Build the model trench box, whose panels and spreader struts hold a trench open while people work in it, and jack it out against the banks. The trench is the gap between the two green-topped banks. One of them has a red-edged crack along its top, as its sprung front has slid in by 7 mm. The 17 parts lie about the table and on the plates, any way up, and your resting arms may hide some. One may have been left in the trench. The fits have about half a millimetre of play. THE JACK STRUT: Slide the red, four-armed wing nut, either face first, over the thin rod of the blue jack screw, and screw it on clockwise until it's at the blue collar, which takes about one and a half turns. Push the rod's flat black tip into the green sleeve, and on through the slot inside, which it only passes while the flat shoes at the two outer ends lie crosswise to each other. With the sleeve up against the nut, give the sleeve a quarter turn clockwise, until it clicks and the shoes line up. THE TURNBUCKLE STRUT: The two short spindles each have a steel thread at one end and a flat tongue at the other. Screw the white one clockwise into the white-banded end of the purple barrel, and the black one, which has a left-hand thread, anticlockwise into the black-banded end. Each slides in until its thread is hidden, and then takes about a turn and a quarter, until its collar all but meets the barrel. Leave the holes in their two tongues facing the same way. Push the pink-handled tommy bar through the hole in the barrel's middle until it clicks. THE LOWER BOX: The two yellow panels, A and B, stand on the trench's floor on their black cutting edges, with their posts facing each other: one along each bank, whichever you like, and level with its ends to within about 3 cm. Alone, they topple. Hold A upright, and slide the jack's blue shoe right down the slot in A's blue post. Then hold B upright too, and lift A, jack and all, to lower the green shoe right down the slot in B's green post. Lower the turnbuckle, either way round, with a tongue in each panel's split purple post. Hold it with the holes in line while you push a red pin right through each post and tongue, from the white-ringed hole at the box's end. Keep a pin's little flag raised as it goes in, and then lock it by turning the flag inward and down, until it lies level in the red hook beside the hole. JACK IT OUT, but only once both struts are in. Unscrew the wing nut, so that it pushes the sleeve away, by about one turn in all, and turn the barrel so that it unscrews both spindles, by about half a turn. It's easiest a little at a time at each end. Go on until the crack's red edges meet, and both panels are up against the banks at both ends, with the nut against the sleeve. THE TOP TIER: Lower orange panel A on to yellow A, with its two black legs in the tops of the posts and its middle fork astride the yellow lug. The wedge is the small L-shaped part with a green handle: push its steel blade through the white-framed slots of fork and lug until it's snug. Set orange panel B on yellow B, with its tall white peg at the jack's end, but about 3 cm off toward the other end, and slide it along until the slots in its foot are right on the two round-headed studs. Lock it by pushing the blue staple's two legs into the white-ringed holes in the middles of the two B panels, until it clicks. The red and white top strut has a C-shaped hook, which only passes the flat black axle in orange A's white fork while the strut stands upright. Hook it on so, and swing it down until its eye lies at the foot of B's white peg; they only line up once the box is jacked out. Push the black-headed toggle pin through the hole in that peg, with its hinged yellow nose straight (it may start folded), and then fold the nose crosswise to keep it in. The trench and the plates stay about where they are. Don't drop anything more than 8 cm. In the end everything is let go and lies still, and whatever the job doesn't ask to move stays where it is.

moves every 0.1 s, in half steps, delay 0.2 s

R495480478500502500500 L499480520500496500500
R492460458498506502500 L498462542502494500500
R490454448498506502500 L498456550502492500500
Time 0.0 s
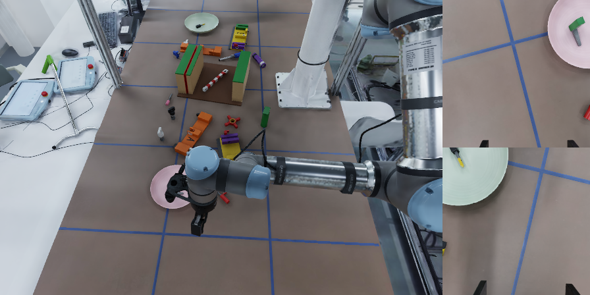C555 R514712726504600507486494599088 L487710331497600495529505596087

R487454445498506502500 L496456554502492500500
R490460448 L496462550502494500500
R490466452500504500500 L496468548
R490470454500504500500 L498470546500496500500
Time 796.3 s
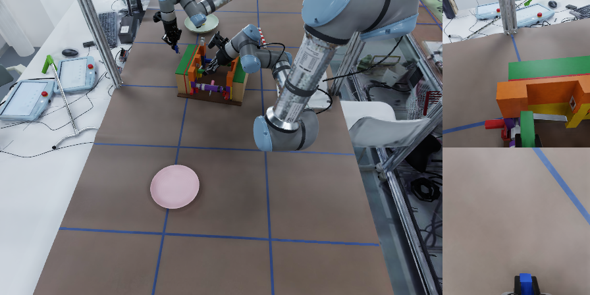C555 R431743603500600500568500573014 L480723523432573511523507597017

L489506519510498504490
L485510513506498502490
L484510509
L482510507
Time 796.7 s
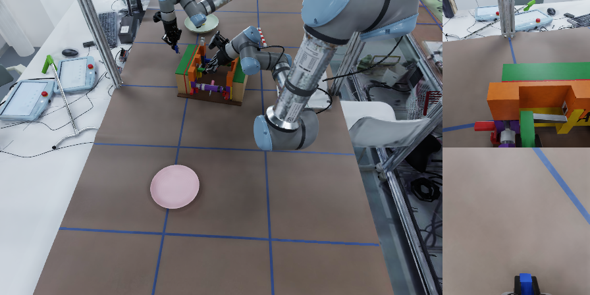C555 R431743603500600500568500573014 L479723526431571514521501598017

L482508505
L482506505
L484504505
L484502505
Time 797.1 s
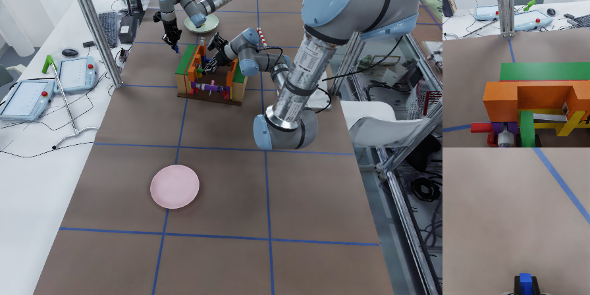C555 R431743603500600500568500573014 L478725527431571515521500598017

L486502503
L486502503
L488502503
L488502503
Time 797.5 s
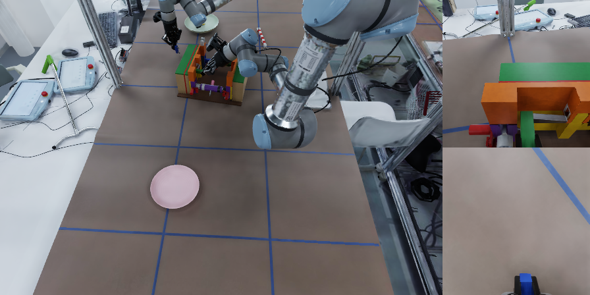C555 R431743603500600500568500573014 L476726528431571515520500598017

L488500503
L488500503
L488500503
L488500503
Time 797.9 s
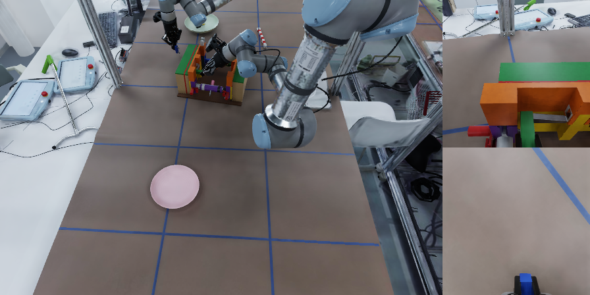C555 R431743603500600500568500573014 L476727528431571515520500598017

L488500503
L490500502
L490500502
L490500502
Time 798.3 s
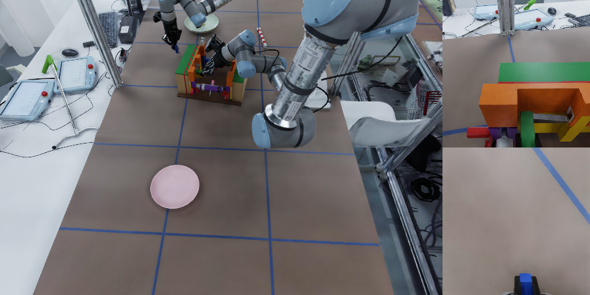C555 R431743603500600500568500573014 L475728528431571515520500598017

L490500502
L490498502
L492496502
L492496502
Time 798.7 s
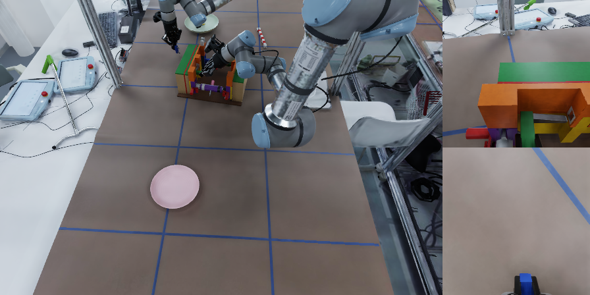C555 R431743603500600500568500573014 L474729528431571515520500598017

L494494502
L494496502
L496496500
hold
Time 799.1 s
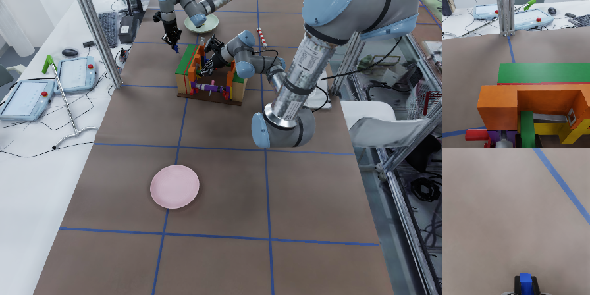C555 R431743603500600500568500573014 L474729528431571515520500598017

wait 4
L502500502
L502500504500500496490
L502502506
L502502508498500494490
L500500508
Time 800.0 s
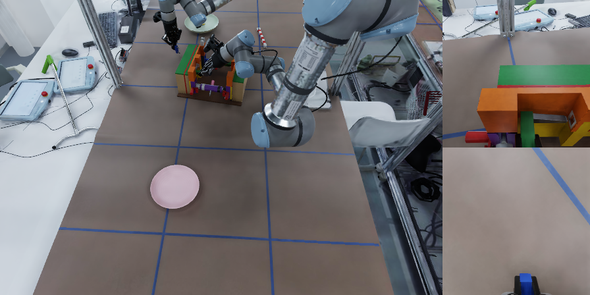C555 R431743603500600500568500573014 L473728528431571515521500598017

L500500508
L500500506
L500502506
L500502506
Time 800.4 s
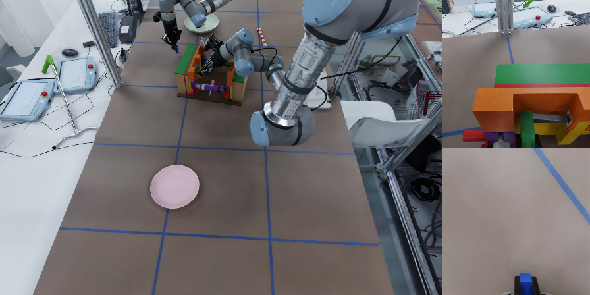C555 R431743603500600500568500573014 L474728530432572514521500598017

L500502506
L500502506
L500502506
L502502506
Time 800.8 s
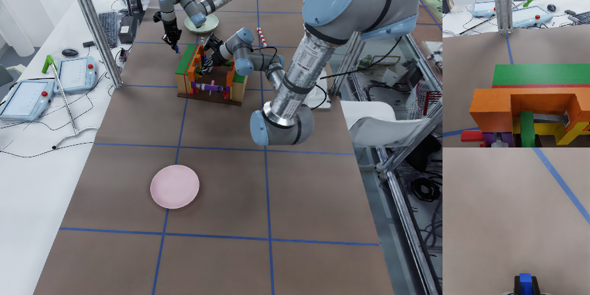C555 R431743603500600500568500573014 L474728530433572514521500598017

L502502508
L500500500
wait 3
L502502500
hold
L502504502
L504504504
L504504504
L504504506
L504504508
L504504510
L504504510
L504504510
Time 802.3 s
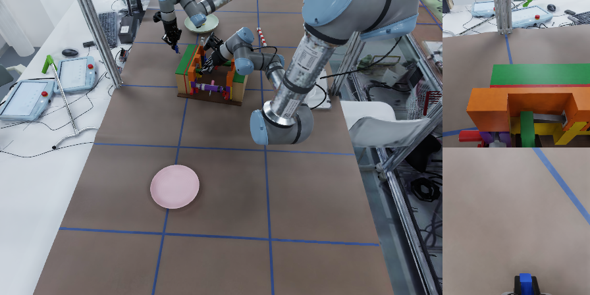C555 R431743603500600500568500573014 L474728531433572514520500598017

L505504512
L505504512
L502504510
L502504510
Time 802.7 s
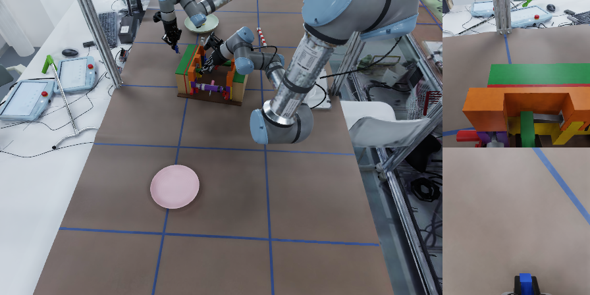C555 R431743603500600500568500573014 L474728532433572514520500598017

L502504510
L504502510
L504502510
L504502510
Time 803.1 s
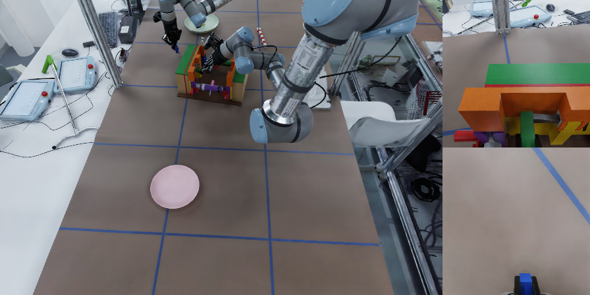C555 R431743603500600500568500573014 L474728533433573514520500598017

L504502510
L504502510
L504504510
L505504512
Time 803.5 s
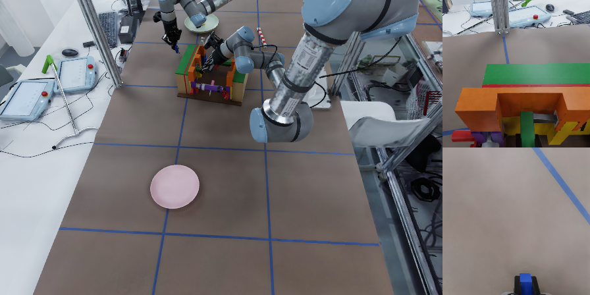C555 R431743603500600500568500573014 L474728534433572514520500598017

L505504512
L505504512
L505502512
L504502510
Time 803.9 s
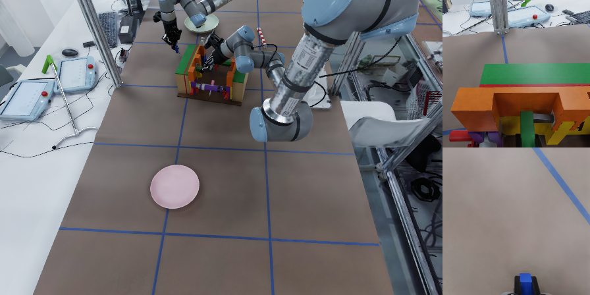C555 R431743603500600500568500573014 L475728535433572514520500598017

L504502510
L505502512
L505502512
L502502510
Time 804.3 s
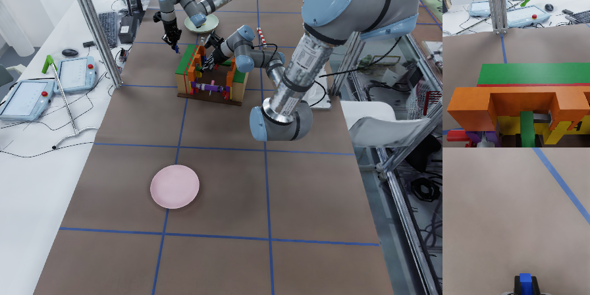C555 R431743603500600500568500573014 L475728536433573514520500598017

L502502510
L502502510
L505502512
L502502510
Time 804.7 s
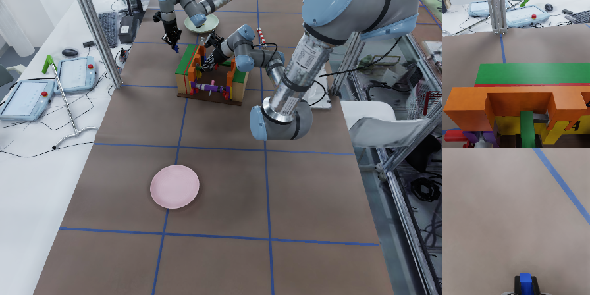C555 R431743603500600500568500573014 L475729536433573514520500598017

L502502508
L502502506
L502500504
L502500504
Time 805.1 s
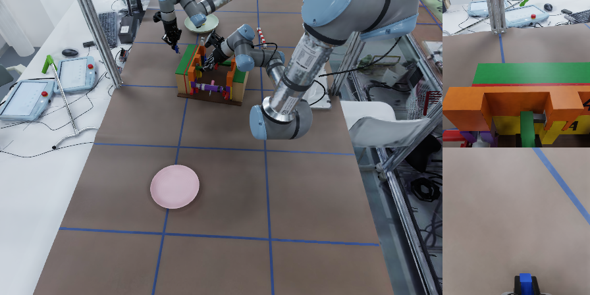C555 R431743603500600500568500573014 L475729537433573514520500598017

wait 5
L502500502500500500519
L502500502500500500519
L502500502500500500519
L502500502500500500519
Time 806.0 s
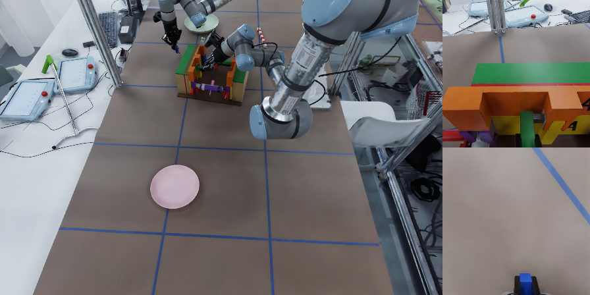C555 R431743603500600500568500573014 L475729537432572514520500598017

L502502502500500500518
L500502498
hold
hold
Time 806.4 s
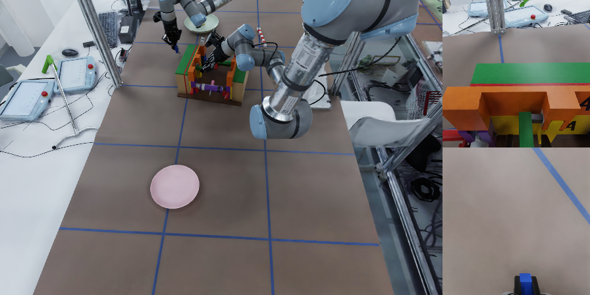C555 R431743603500600500568500573014 L475728538432572514520500598036

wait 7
L506492500
L512486499
L526470497
L540458494
L534456500500500492540
L524456507497500484540
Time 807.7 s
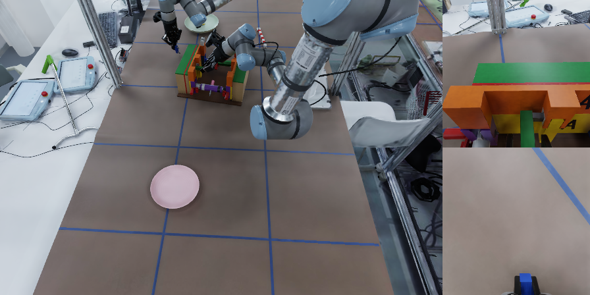C555 R431743603500600500568500573014 L477727537432572514520501598036

L513466511497502482540
L501474516497500482540
L493478518497500484537
L491484516497500486522
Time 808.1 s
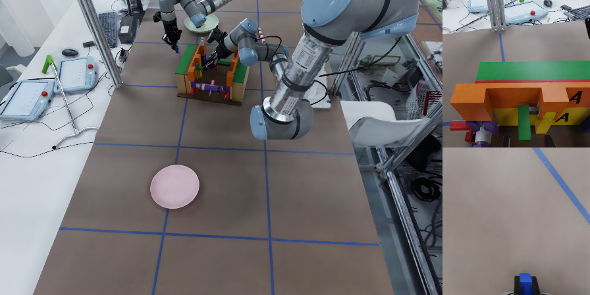C555 R431743603500600500568500573014 L480723537436576513520501598050

L489488517499500488508
L489492515497500488500
L491492512500500490500
L491492512500500490500
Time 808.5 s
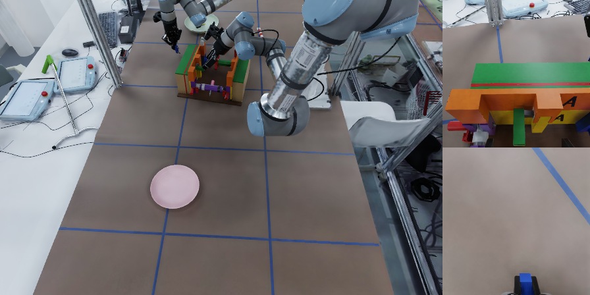C555 R431743603500600500568500573014 L479722539440579512520500598077

L492494510500500492500
L492494510500500494500
L492496508498500494500
L492496508
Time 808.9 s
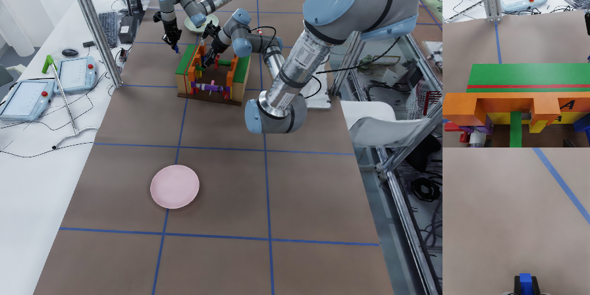C555 R431743603500600500568500573014 L478721540444582512520500598080

L492496508498500494500
L492498508500500494500
L492498506500500494500
L492498506500500494500
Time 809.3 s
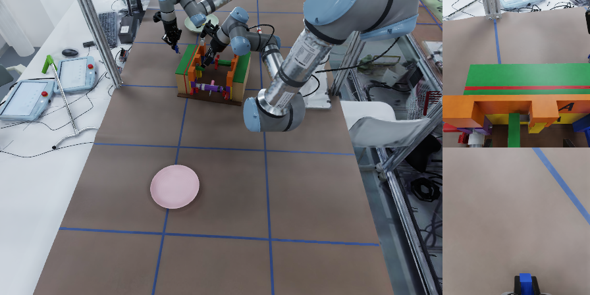C555 R431743603500600500568500573015 L478721541446584511520500598080

L492498506500500494500
L492498508500502494500
L492498508498502494500
L494498508498500494500
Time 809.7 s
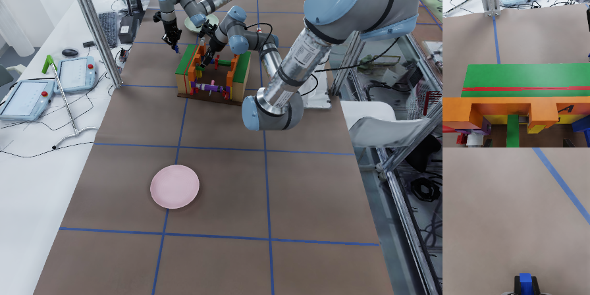C555 R431743603500600500568500573015 L477721542449585511520500598080

L494498506
L496496504
L496496504
L498496502
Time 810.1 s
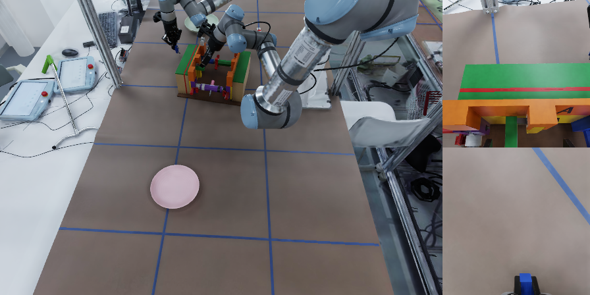C555 R431743603500600500568500573015 L476722542451586510521500598080

L498496502
L498496502
hold
hold
hold
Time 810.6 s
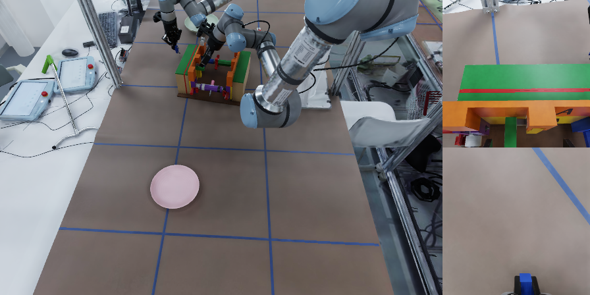C555 R431743603500600500568500573015 L476721542451587510521500598080

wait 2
L498506500
L494512500
L492516502502502500500
L490518502
L490518502
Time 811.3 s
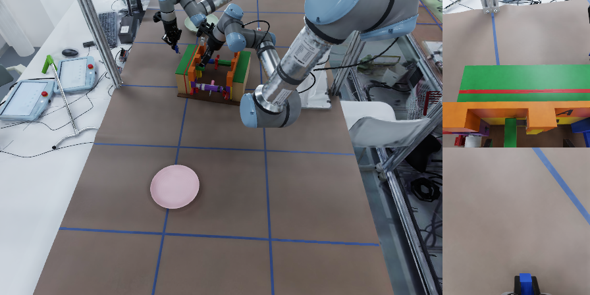C555 R431743603500600500568500573015 L476722543451587510520500598080

L490518502
L492518500
L494514500
L494512500
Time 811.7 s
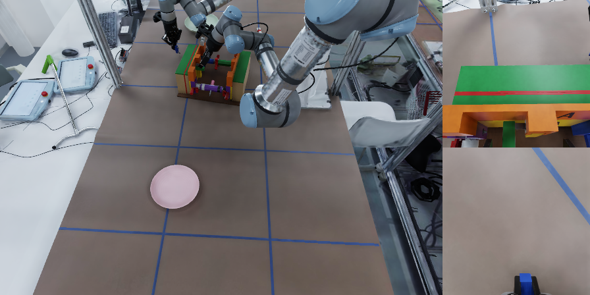C555 R431743603500600500568500573015 L475723543451587511521499598080

L494512500
L494510500
L494510502
L496508502
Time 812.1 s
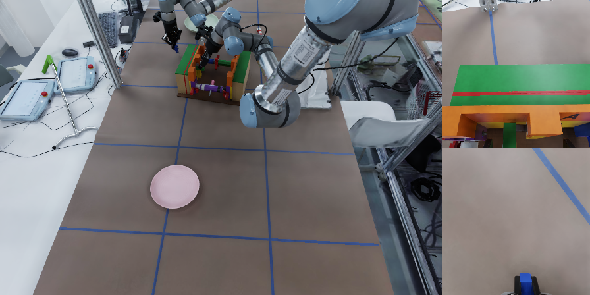C555 R431743603500600500568500573015 L474725543451587511521499598080

L496508502
L496508502
L496506502502500500500
L496506502
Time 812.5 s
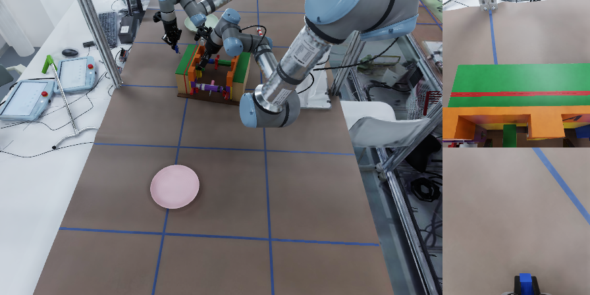C555 R431743603500600500568500573015 L473726543451587511521499598080

L496506502
L496506500
L496508500
L496508500
